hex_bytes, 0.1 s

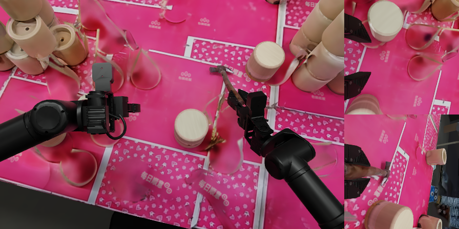R 241 896 374, -15 58 80, 98 1 17, 25. L -159 777 272, -2 95 30, 100 0 4, 62. Camera 1021, 0 95 31, 100 0 0

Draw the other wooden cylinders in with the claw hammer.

8108098117FA7FD809FFF8008008008008008006DA
